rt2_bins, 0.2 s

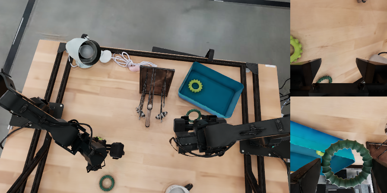R 35 -166 137, 58 9 -81, -14 99 2, 63. L -128 132 72, -8 -54 -84, -1 -84 54, 79. Camera -168 18 910, 32 2 -95, 11 -99 2

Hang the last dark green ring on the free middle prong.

0 109 156 127 165 102 135 185 101 134 124 160 167 141 0
